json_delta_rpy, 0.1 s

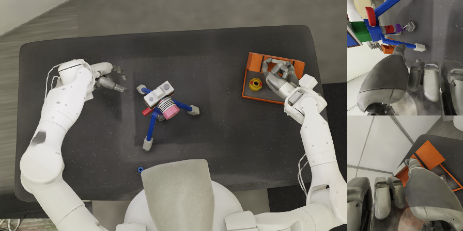R 578 -402 167, 93 -30 -19, -31 -95 -1, 49, tips -52 -69 198, -50 -126 197, -23 -77 97, -4 -81 91, 15 -88 82. L 549 160 146, -41 -58 -70, 81 11 -57, 59, tips -50 65 200, -50 135 199, -21 75 100, -1 76 94, 18 83 84. Camera 75 26 1538, 24 -2 -97, -10 -100 0

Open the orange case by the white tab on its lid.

{"right": {"position": {"x": 4.4, "y": -1.7, "z": 0.6}, "rotation": {"roll": 0.2, "pitch": 0.1, "yaw": 0.0}, "grip": 0.45}}
